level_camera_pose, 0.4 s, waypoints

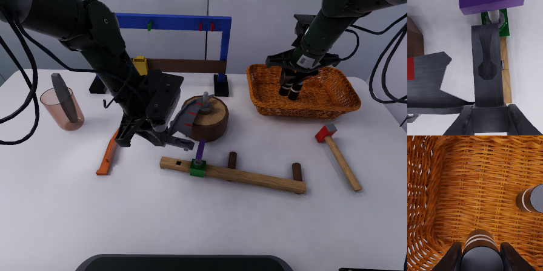R 228 325 475, -3 94 33, 100 1 9, 25. L -78 346 298, 34 94 -7, -24 2 -97, 24. Camera 439, 2 76 65, 100 -3 0
R557581369497594533600501509025 L480587325534594493476502403024

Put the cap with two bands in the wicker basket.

R561588370498594534600500506000 L480587324533594494476502403000
